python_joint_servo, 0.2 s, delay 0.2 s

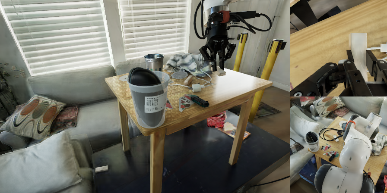R joints -7 -4 2 -118 12 92 30, 433 20 83, -33 25 -91, 60 80 0, 24. Camera 163 590 284, 70 -53 -48, -63 -78 -7
arm.servo_j([-0.123, -0.078, 0.033, -2.059, 0.216, 1.610, 0.523])
arm.gripper.move(0.024)

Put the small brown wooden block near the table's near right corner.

arm.servo_j([-0.175, -0.102, -0.030, -2.068, 0.136, 1.555, 0.342])
arm.gripper.move(0.014)
